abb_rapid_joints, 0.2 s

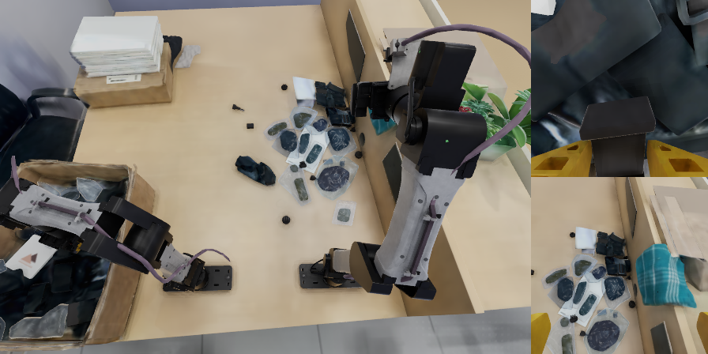R joints -8 79 128 -83 1 -9, 280 -243 474, 83 -12 -54, -6 -99 14, 94. L joints 72 91 82 -78 0 3, 89 474 164, 1 5 -100, 94 -35 -1, 34. Camera -122 12 881, 47 -2 -88, -2 -100 1
T_ROB_R: MoveAbsJ [-7.7,78.6,128.4,-82.6,0.9,-9.3], vmax, fine, tool0;
T_ROB_R: g_MoveTo 93.9;
T_ROB_L: MoveAbsJ [71.9,91.0,82.0,-78.4,0.2,2.6], vmax, fine, tool0;
T_ROB_L: g_MoveTo 34.1;

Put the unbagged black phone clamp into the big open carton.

T_ROB_L: MoveAbsJ [72.0,93.0,79.2,-77.1,0.6,2.2], vmax, fine, tool0;
T_ROB_L: g_MoveTo 0.0;
